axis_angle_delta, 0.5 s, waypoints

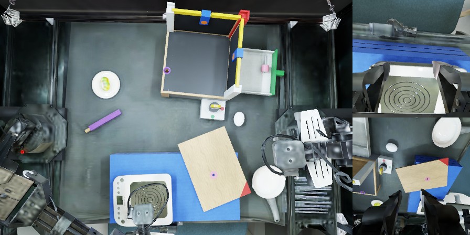R -33 -256 297, -5 31 -95, -99 -14 1, 32. L -290 67 135, 3 1 -100, -11 99 1, 63. Camera -4 5 848, 8 -2 -100, 0 -100 2

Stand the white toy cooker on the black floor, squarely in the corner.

right position: 0.0 0.1 0.0; rotation: -0.90 0.40 -0.17 0.1
left position: -1.4 1.0 -0.2; rotation: -0.01 0.00 -1.00 3.7; gripper: 6.4
